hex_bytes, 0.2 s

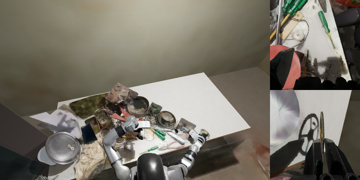R 540 1074 397, 63 48 60, 36 -87 33, 6. L 33 908 348, 42 90 -14, -7 -12 -99, 81. Camera 1112, -2 78 63, 100 2 0

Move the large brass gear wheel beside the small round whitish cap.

8027E48018087F381C7D0800800800800800800002
